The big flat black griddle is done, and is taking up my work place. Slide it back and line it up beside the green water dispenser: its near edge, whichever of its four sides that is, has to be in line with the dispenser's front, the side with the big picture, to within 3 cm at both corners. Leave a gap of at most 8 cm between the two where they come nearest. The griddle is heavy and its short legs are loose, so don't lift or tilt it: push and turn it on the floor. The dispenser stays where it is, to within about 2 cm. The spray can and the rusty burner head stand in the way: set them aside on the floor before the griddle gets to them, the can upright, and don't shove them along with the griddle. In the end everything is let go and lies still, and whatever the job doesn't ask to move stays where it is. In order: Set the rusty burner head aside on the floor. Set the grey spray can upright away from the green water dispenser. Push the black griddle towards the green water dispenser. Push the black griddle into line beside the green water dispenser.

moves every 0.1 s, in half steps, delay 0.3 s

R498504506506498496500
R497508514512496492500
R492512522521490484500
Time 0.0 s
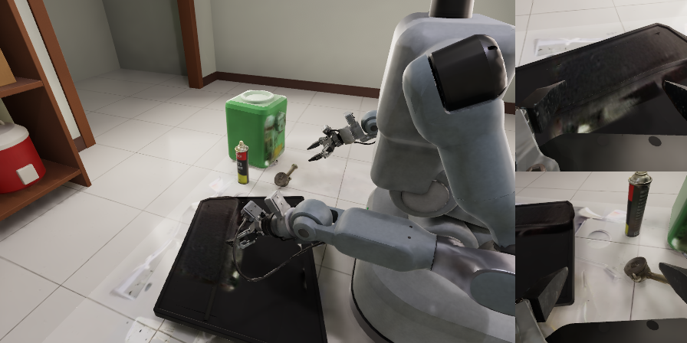C534 R553655510417555507510502599102e691569482 L481660402432559543553498585102e610604323

R490518528527486480500
R485520535530484477500
R486526537529482473500
R483528539529478473495
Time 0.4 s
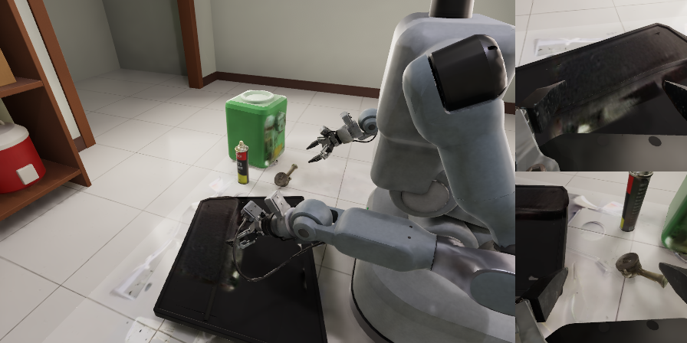C534 R553658515423563511503487599102e688568488 L481660402432559543553498585102e610604323

R483530541528476472495
R488538543526476469492
R486540544524474469494
R488544545521472467490
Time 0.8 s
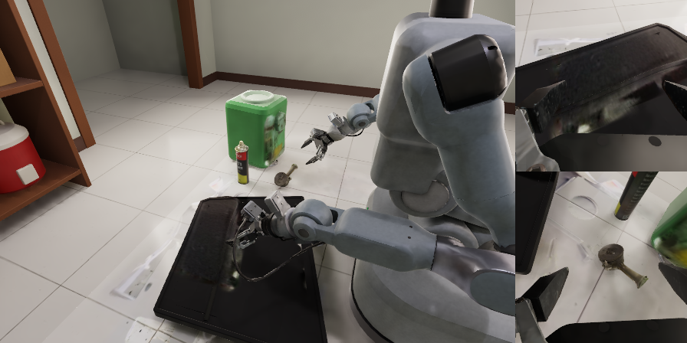C534 R551665523435575515484468593098e680568502 L481660402432559543553498585102e610604323

R487544546520470469492
R488548549518470468487
R489552547514470467491
R490546545510472472487
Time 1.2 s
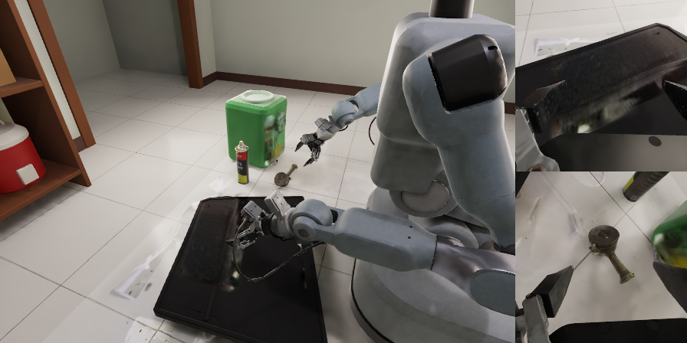C534 R549672530449585516461461583090e668568516 L481660402432559543553498585102e610604323

R490540543506476477491
R494532534504482482491
R493524525502488488495
R497512509500494494500
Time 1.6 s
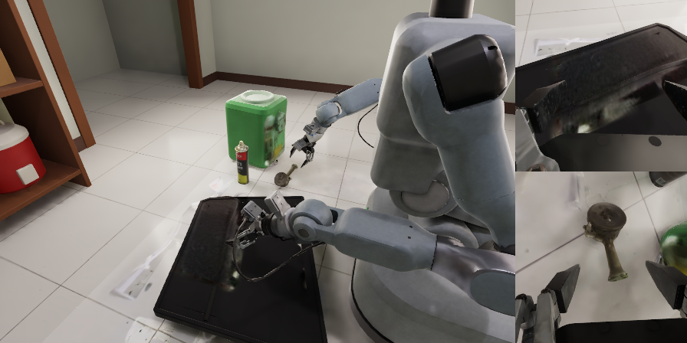C534 R547683539466593514433466566073e653570525 L481660402432559543553498585102e610604323

R499504504
hold
hold
R495520502
